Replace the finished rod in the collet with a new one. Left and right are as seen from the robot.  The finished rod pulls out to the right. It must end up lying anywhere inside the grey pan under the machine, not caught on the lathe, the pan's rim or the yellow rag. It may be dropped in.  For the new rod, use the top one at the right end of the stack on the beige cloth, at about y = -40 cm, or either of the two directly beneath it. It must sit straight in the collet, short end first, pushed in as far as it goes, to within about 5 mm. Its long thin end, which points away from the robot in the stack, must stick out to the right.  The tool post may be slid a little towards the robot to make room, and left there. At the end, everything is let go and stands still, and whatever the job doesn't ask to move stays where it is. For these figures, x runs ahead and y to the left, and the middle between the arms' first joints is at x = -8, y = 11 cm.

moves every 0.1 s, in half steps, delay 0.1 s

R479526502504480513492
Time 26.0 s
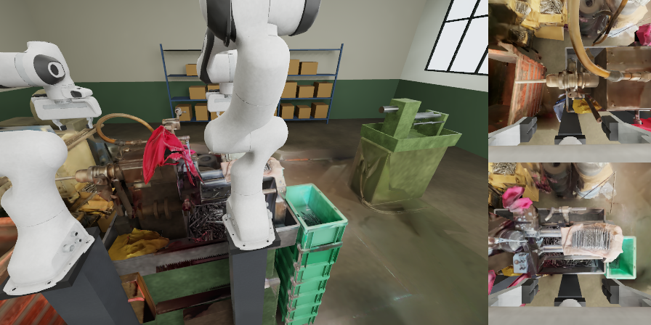C528 R485561478500600498598500521078e509473367 L335559443500600499598500522079e359474330

R457552501509460524492
R447570501510454531492
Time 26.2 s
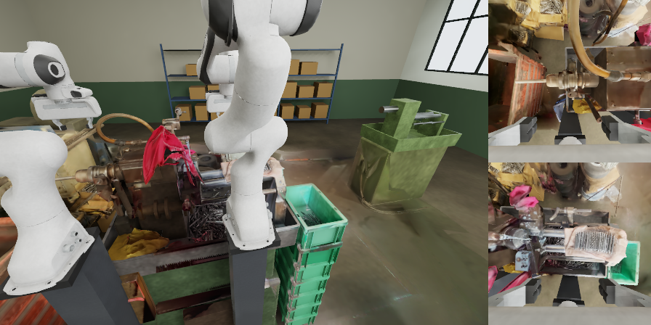C528 R483564478495600500595505532068e511472368 L335559443500600499598500522079e359474330

R451566502511454529500
R450556506510456531488
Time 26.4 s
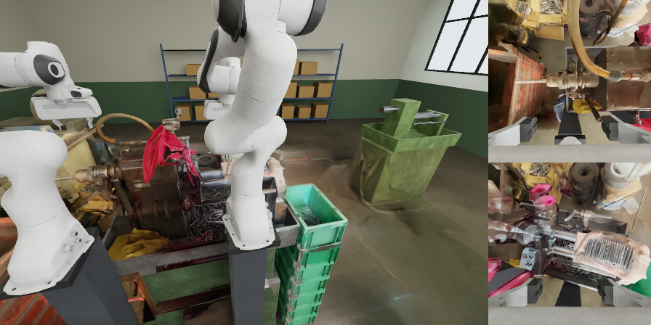C528 R477571477484599502586513549062e514471372 L335559443500600499598500522079e359474330

R450560506510456531500
R450562504510454531488
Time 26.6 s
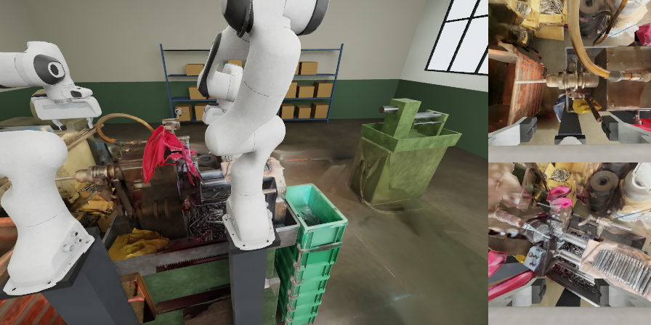C528 R472577478473596502575520563054e517470379 L335559443500600499598500522079e359474330

R450562506511454529500
R450560506511456529488
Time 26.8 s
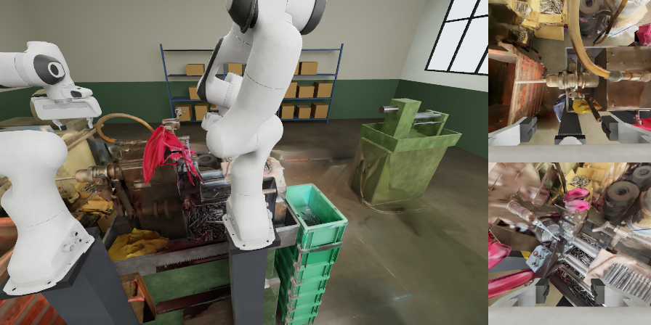C528 R465585478461592498556525579042e518468391 L335559443500600499598500522079e359474330

R450560506509456528500
R449560508508456530488
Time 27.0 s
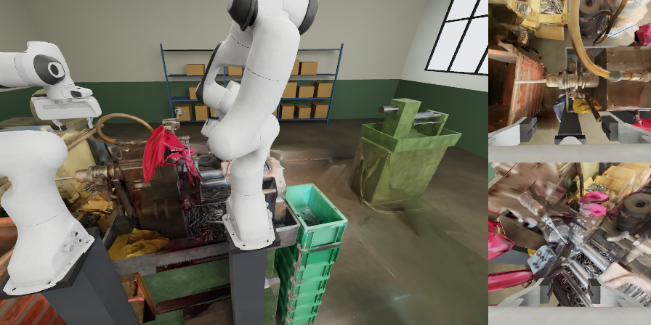C528 R460592477452588494539527588033e515468402 L335559443500600499598500522079e359474330

R451560509510454531500
R447562510512452533488e363514581
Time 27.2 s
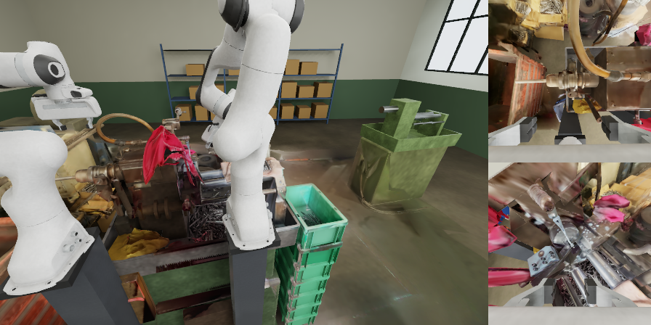C528 R455597477445583488522528594025e507468410 L335559443500600499598500522079e359474330

R445566507512450533500e344528577
R443568509512450533488e344544577
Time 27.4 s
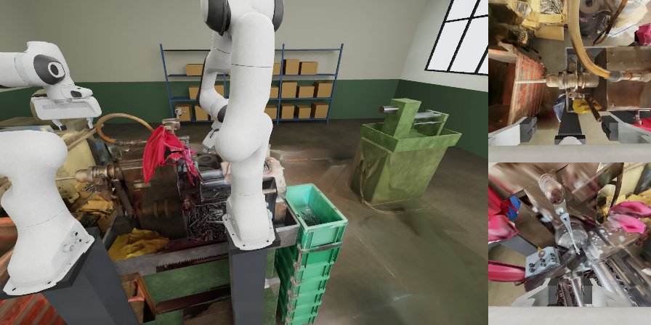C528 R451602477440578483506526596022e497469416 L335559443500600499598500522079e359474330

R449564510511454529500
R472532507505476515500
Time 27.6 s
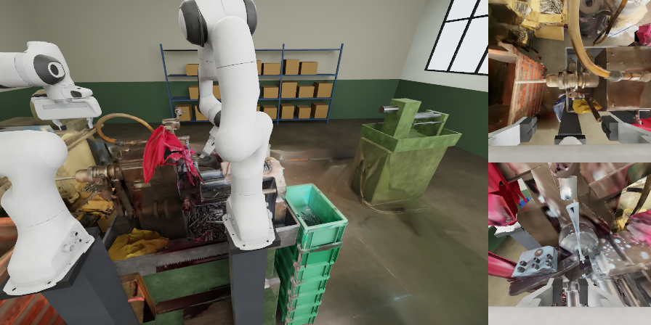C528 R445609478436572474484521596014e482474423 L335559443500600499598500522079e359474330

R495506505501496506505
R505490503
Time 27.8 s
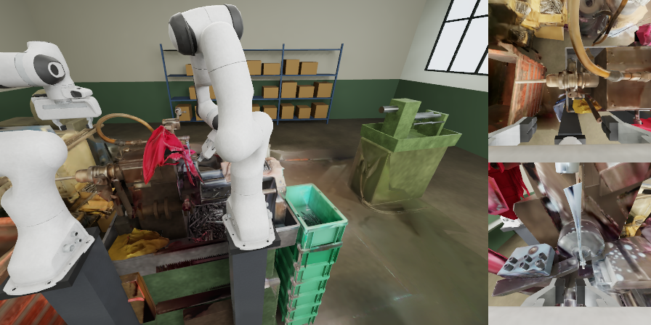C528 R443613478435570470477520595013e475478427 L335559443500600499598500522079e359474330

R502496498
R500504498
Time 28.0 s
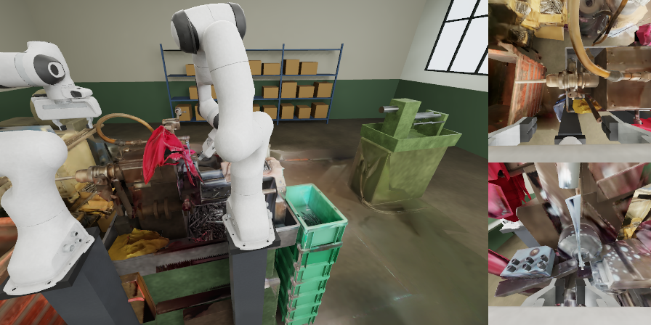C528 R443611478434569471478519596013e476477427 L335559443500600499598500522079e359474330

hold
hold
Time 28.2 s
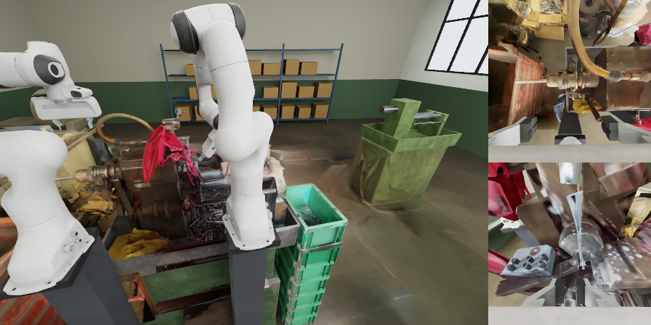C528 R443612478434569470477519595013e476477427 L335559443500600499598500522079e359474330

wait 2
R483502494
R462504486
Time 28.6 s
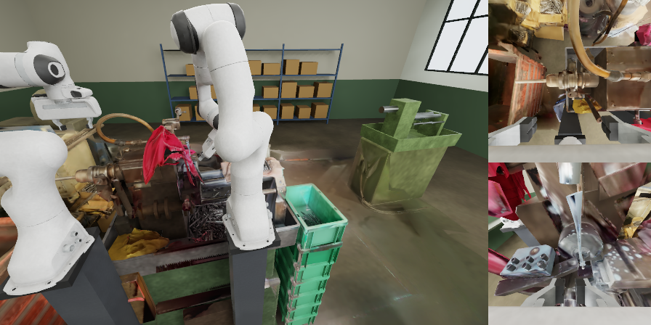C528 R443612478434569471478519596013e476477427 L335559443500600499598500522079e359474330

R451506478
R459506480
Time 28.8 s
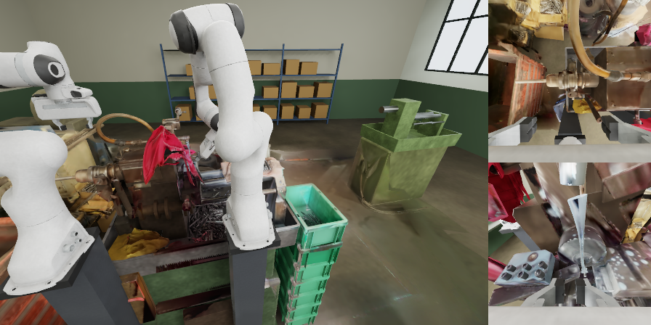C528 R438612476434569470477519595013e475477426 L335559443500600499598500522079e359474330

R480504488
R496502487
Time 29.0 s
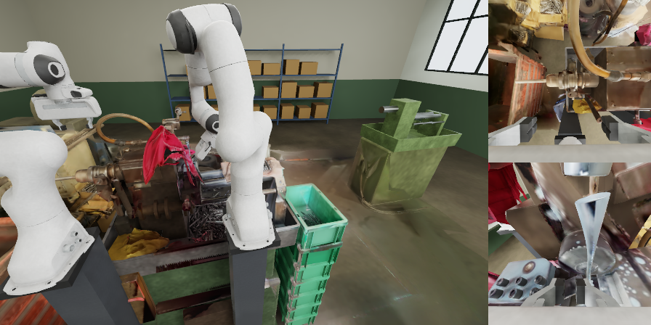C528 R434612474434569470477519595013e473477425 L335559443500600499598500522079e359474330

R502500480
R503500476
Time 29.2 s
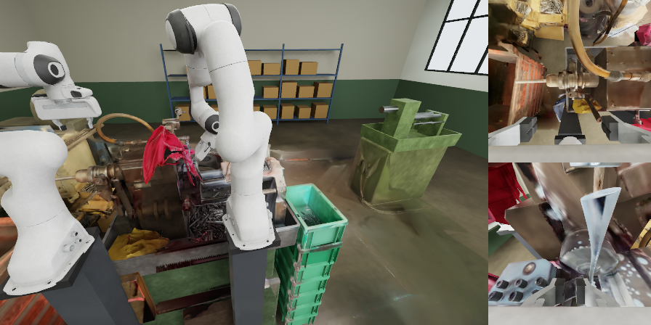C528 R434613473434569470478519595013e474477425 L335559443500600499598500522079e359474330

R502498480
R503500474
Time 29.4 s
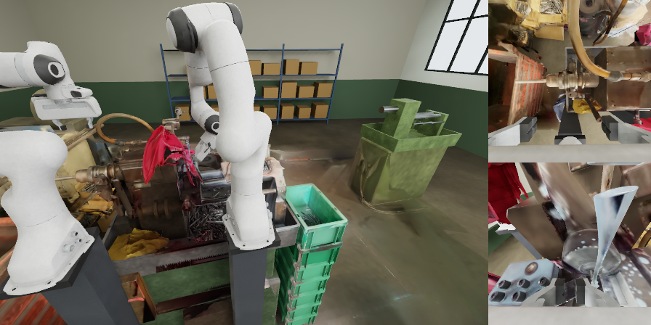C528 R435613472434570471478519596012e474477424 L335559443500600499598500522079e359474330

R504500472
R504500472
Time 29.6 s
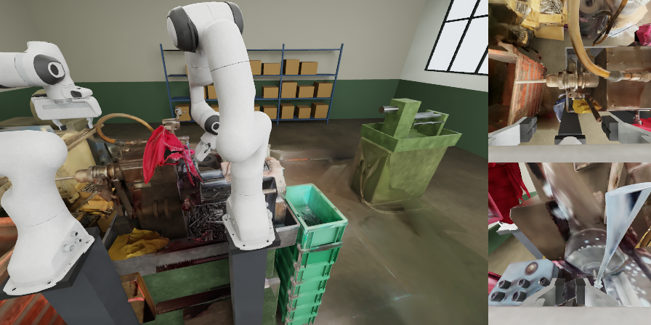C528 R435613471434569471478519596012e475476423 L335559443500600499598500522079e359474330

R503500474
R502500480
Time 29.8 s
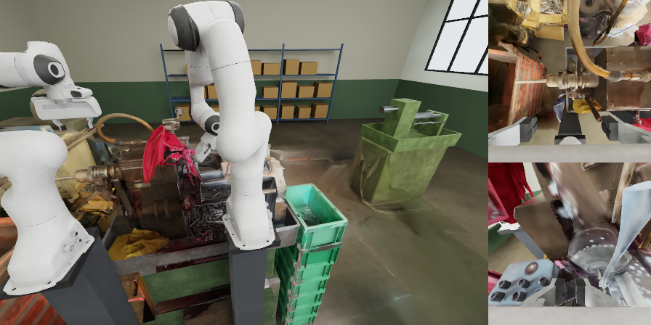C528 R435613469434569471478519596012e476476423 L335559443500600499598500522079e359474330

R501500484
R501500486
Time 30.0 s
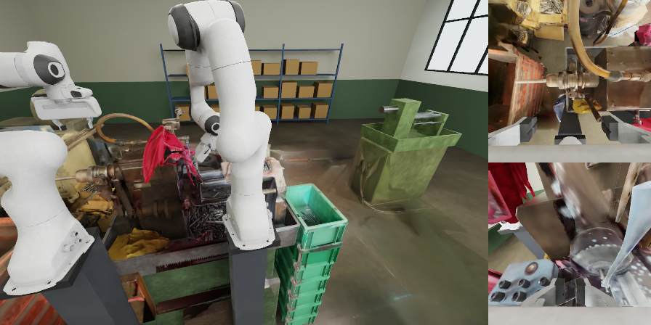C528 R435613469434570472478519596012e476476423 L335559443500600499598500522079e359474330

R501500486
R501500486
R501500486
R501500486
R501500486
R501500486
R501500486
R501500486
R501500486
R501500486
R501500486
R493500515
R486500540
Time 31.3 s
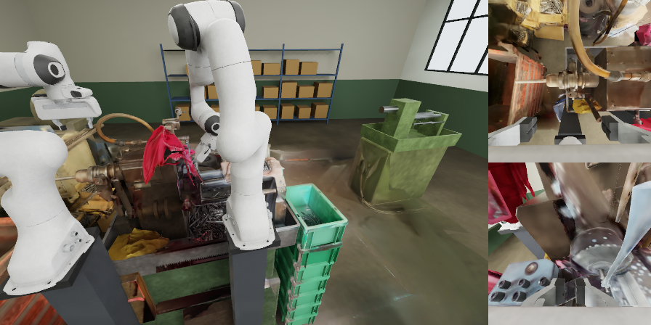C528 R435613469434569471478519596012e476476423 L335559443500600499598500522079e359474330

R487500546
R488506538
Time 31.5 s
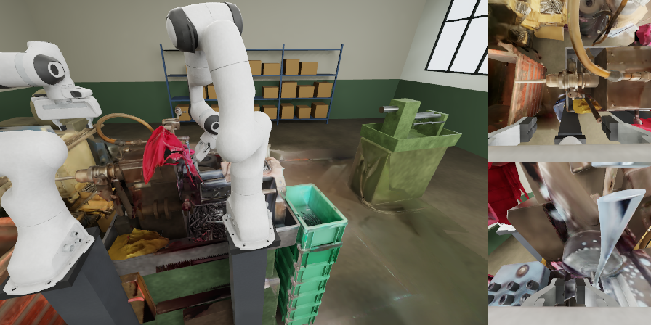C528 R434613474434569471478519596012e474477424 L335559443500600499598500522079e359474330

R490508529
R487508532
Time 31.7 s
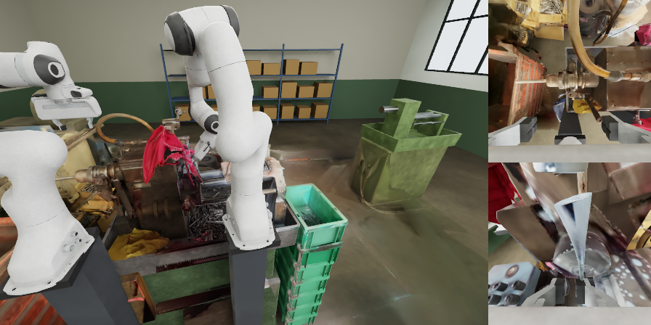C528 R433613477434569471478519596012e471479426 L335559443500600499598500522079e359474330

R491506523
R495510505
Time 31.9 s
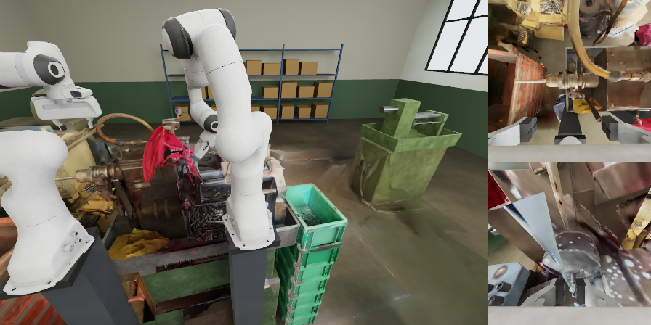C528 R432614481434569471477519596012e469481427 L335559443500600499598500522079e359474330

R496514497
R497518495
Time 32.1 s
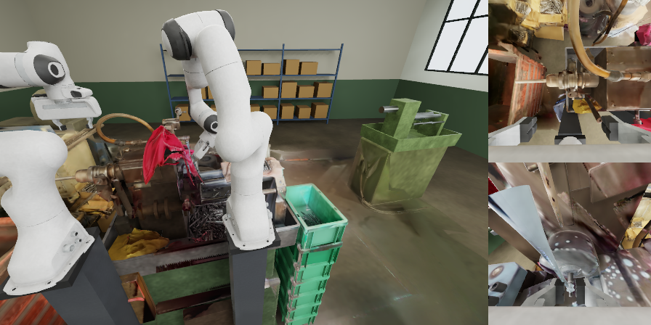C528 R431615481434569471478519596012e468481428 L335559443500600499598500522079e359474330

R496516497
R496512499
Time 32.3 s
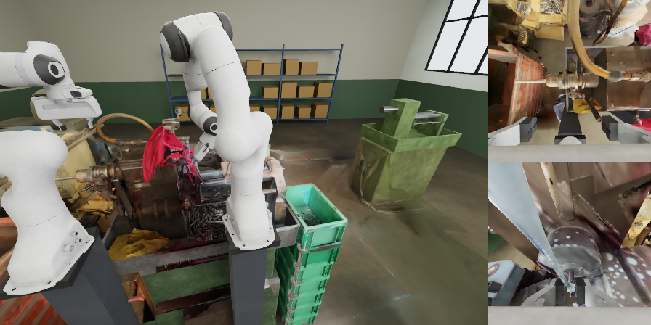C528 R431617480434570471478519596012e467483429 L335559443500600499598500522079e359474330

R496512499
R498514498
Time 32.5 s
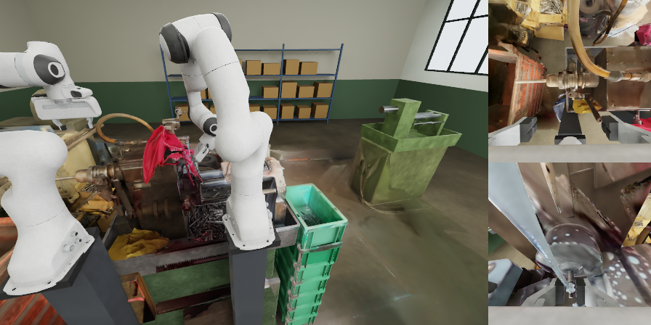C528 R431618480434569471478519596012e466483429 L335559443500600499598500522079e359474330

R500510498
R500504500500500500488
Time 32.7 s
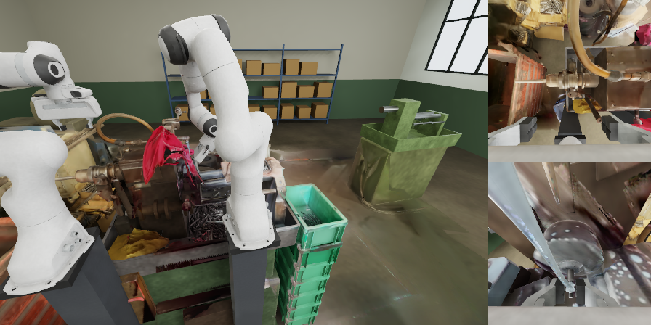C528 R431620480434570471478519596012e465484430 L335559443500600499598500522079e359474330

R498498502500500500488
hold
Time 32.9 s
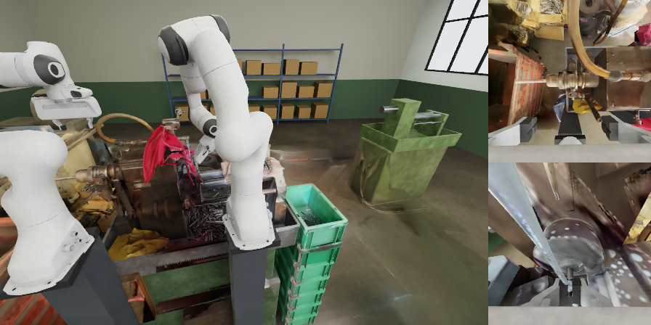C528 R431620480434570471478519596005e464484430 L335559443500600499598500522079e359474330

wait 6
R512500502510500502496
R524500505521500506496
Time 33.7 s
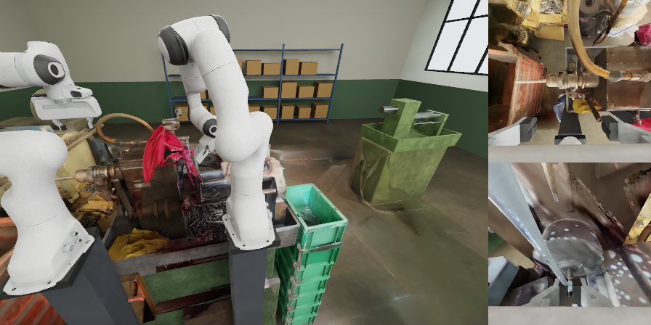C528 R431620480435570471477518596005e465484430 L335559443500600499598500522079e359474330

R532500504525502507496
R532500504523502507496
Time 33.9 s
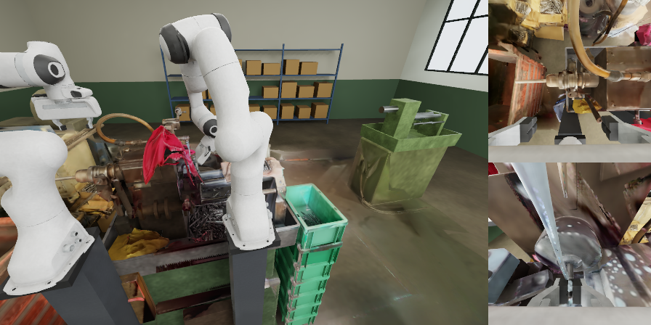C528 R434620481433571477477510597005e466483429 L335559443500600499598500522079e359474330

R539500508516502503496
R551502510506502501496
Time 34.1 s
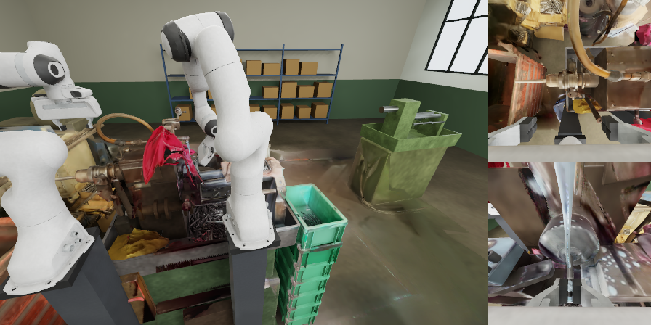C528 R437620481432571483477502597005e468482429 L335559443500600499598500522079e359474330

R560500514
R560498514
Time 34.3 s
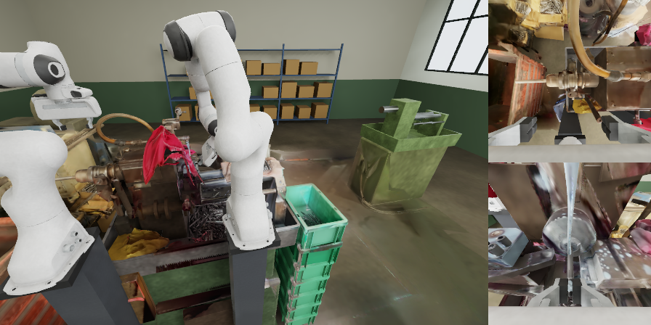C528 R443620483432571484478500598005e469482430 L335559443500600499598500522079e359474330

R561500512
R555502511
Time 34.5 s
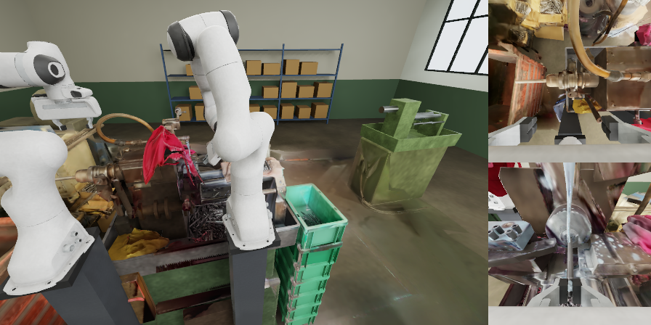C528 R449619484431571484478500598005e471482432 L335559443500600499598500522079e359474330

R549502510
R525502505
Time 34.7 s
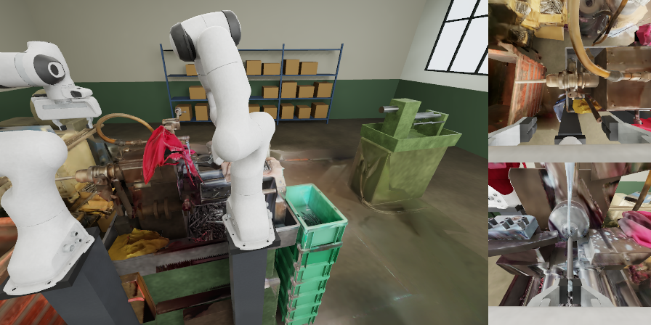C528 R455620485431571484478501598005e472482433 L335559443500600499598500522079e359474330

R519502506
R519502506
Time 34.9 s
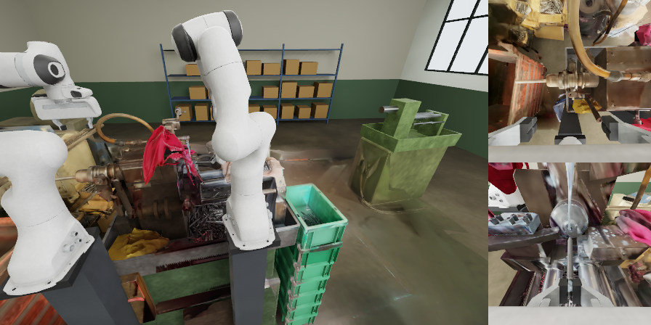C528 R457620486431571484478501598005e473482434 L335559443500600499598500522079e359474330

R527502508e514502513
R524500505e516500511
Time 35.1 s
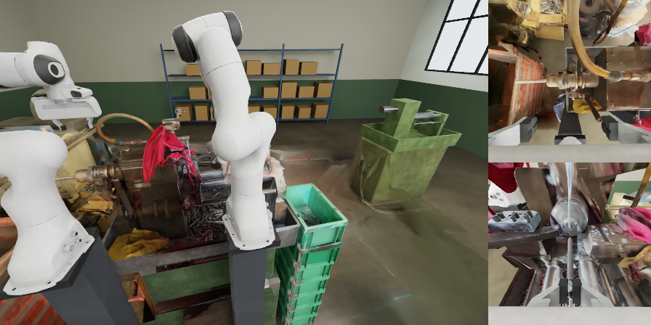C528 R459620487432571484478501598005e474482435 L335559443500600499598500522079e359474330

R518498504
R512500502
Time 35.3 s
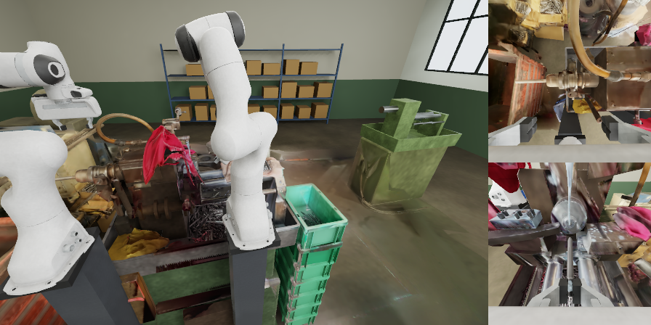C528 R462620487431571484478501598005e475482436 L335559443500600499598500522079e359474330

R512500502
R516500503
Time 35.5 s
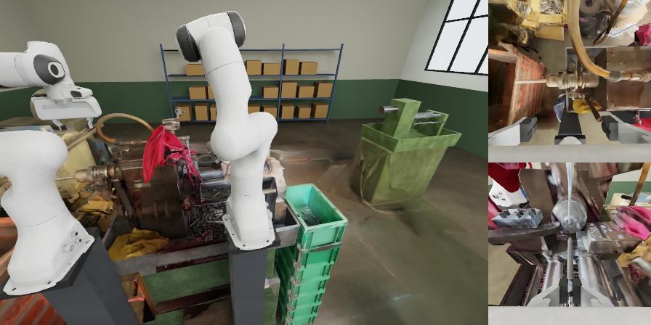C528 R463620487432571484478501598005e476482436 L335559443500600499598500522079e359474330

R515500505
R507502504
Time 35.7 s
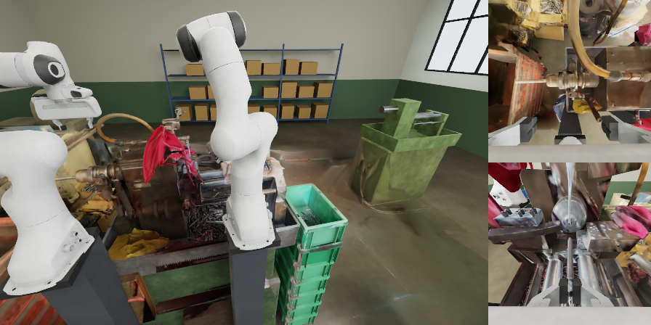C528 R464620488431571484478501598005e476482437 L335559443500600499598500522079e359474330

hold
hold
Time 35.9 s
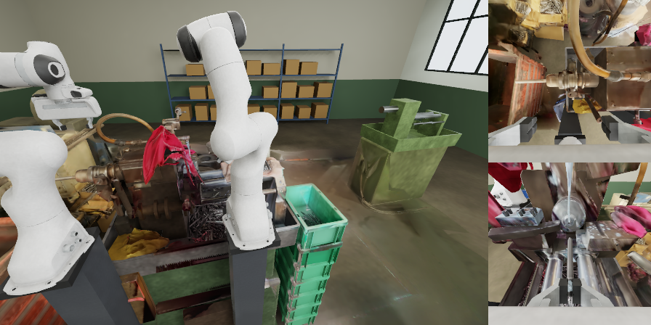C528 R465620488431571484478501598005e476482437 L335559443500600499598500522079e359474330

hold
hold
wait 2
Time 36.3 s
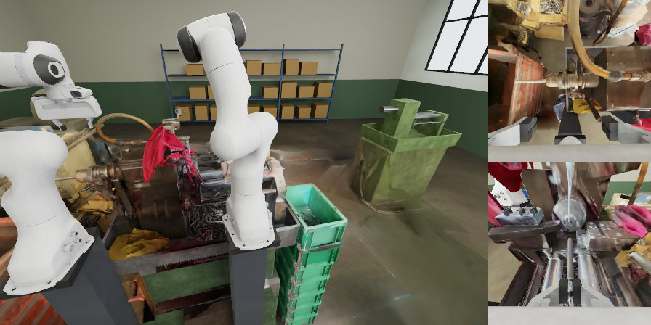C528 R465620488431571484478501597005e476482437 L335559443500600499598500522079e359474330

hold
hold
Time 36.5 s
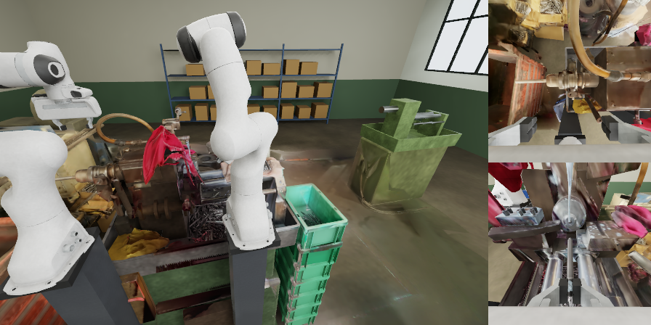C528 R465620488431571484478501597005e476483437 L335559443500600499598500522079e359474330

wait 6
R500500498500500500514
R500500498500500500512
R500500498500500500511
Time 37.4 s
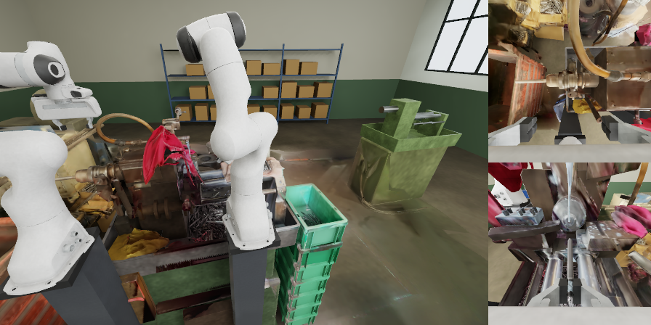C528 R465620488431571484478500597012e476483437 L335559443500600499598500522079e359474330

hold
hold
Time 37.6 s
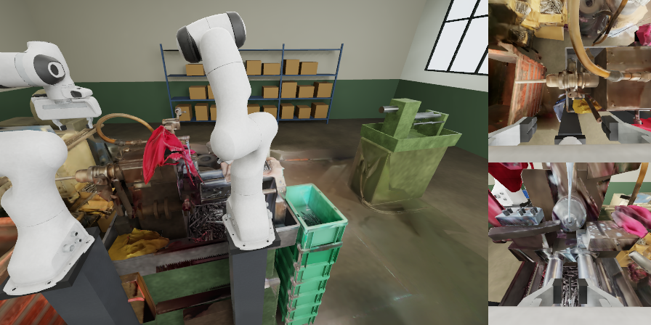C528 R465620488431571484478500597016e476483437 L335559443500600499598500522079e359474330

hold
hold
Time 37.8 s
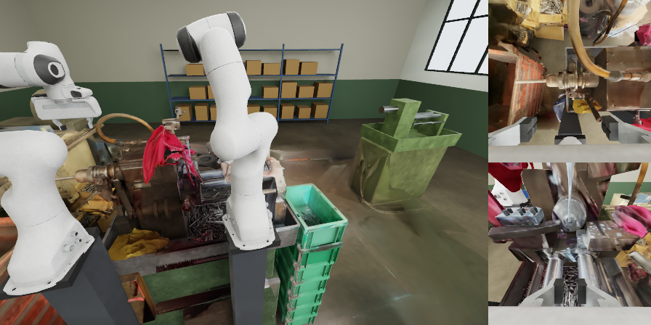C528 R465620488431571484478501597015e476483437 L335559443500600499598500522079e359474330

hold
R529488516502478500500
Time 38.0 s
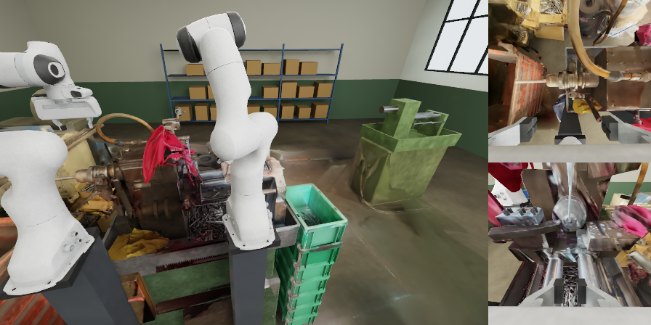C528 R465620488431571484478501597015e476483437 L335559443500600499598500522079e359474330

R559478532502456498500
R580472549498450498500
